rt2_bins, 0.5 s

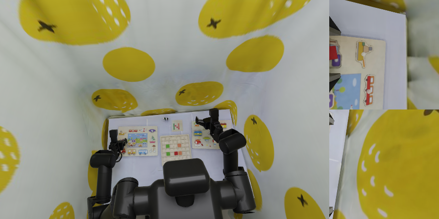R 456 -213 220, 80 15 -58, 17 -99 -3, 107. L 366 378 54, 57 0 -82, 0 -100 0, 58. Camera 51 57 1249, 41 -1 -91, -7 -100 -2

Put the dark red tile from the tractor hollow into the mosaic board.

0 128 128 128 128 128 128 0 128 130 111 127 117 157 166
